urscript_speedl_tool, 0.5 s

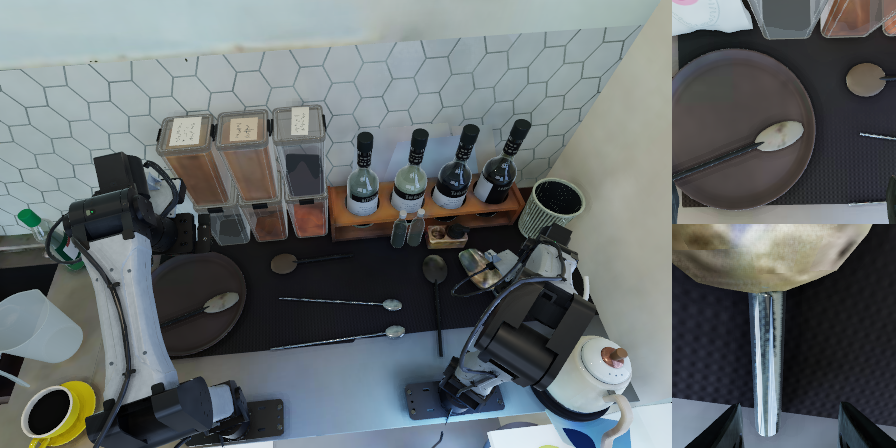R 394 838 347, 13 99 5, 90 -14 40, 43. L -302 587 370, -4 90 43, 100 1 9, 98. Camera 888, -2 82 57, 100 3 0

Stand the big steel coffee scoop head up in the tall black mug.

speedl(in_tool([0.000, -0.007, 0.018, -0.02, 0.00, 0.04]), a=5) # right
rq_move(146) # right
speedl(in_tool([0.000, 0.000, 0.000, 0.00, 0.00, 0.00]), a=5) # left
rq_move(0) # left
